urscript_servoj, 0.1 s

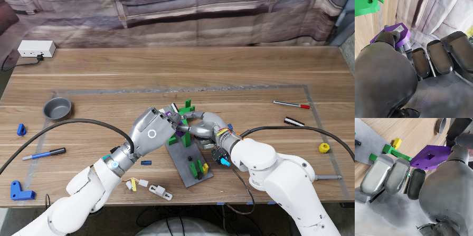R joints -58 -25 -18 -142 29 -66 -11, 472 18 210, 13 94 -32, -71 32 63, 66, tips -51 -124 237, -50 -207 237, -14 -141 137, 7 -140 130, 21 -146 122. L joints 64 57 30 -131 89 11 12, 475 40 232, 83 -12 -55, 42 -51 75, 9, tips -54 161 215, -55 177 215, -25 149 131, -6 151 126, 10 156 118. Camera 37 28 877, 57 -1 -82, -3 -100 0
servoj([-1.0156, -0.4334, -0.3057, -2.4827, 0.4978, -1.1503, -0.1900]) # right
rq_move(76) # right
set_thumb([-0.051, -0.124, 0.237]) # right
set_index([-0.050, -0.207, 0.237]) # right
set_middle([-0.014, -0.141, 0.137]) # right
set_ring([0.007, -0.140, 0.130]) # right
set_little([0.021, -0.146, 0.122]) # right
servoj([1.1095, 0.9917, 0.5290, -2.2951, 1.5529, 0.1846, 0.2160]) # left
rq_move(232) # left
set_thumb([-0.054, 0.161, 0.215]) # left
set_index([-0.055, 0.177, 0.215]) # left
set_middle([-0.025, 0.149, 0.131]) # left
set_ring([-0.006, 0.151, 0.126]) # left
set_little([0.010, 0.156, 0.118]) # left

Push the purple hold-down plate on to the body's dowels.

servoj([-1.0158, -0.4343, -0.3061, -2.4823, 0.4981, -1.1533, -0.1894]) # right
rq_move(175) # right
set_index([-0.050, -0.206, 0.237]) # right
servoj([1.1087, 0.9948, 0.5259, -2.2956, 1.5473, 0.1836, 0.2164]) # left
rq_move(255) # left
